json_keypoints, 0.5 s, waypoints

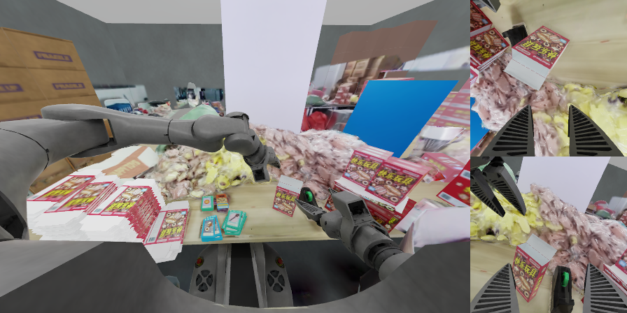R 117 -263 224, 94 -1 -33, 9 -95 30, 119. L 261 -133 252, 56 -46 -69, 22 88 -42, 61. Base. Camera -241 25 599, 87 0 -50, 0 -100 0
{"right": {"points": [3.6, -261.4, 264.2, 110.4, -197.3, 203.2, 123.2, -329.0, 245.5]}, "left": {"points": [194.4, -77.6, 335.0, 270.1, -97.2, 235.4, 252.7, -168.6, 269.0]}, "base": [0.0, 0.0, 0.000]}

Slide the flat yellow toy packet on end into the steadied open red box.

{"right": {"points": [3.8, -261.3, 264.5, 110.6, -197.3, 203.4, 123.3, -329.0, 245.7]}, "left": {"points": [194.2, -77.8, 334.8, 269.8, -97.6, 235.3, 252.5, -168.7, 268.8]}, "base": [14.8, 20.2, -0.031]}
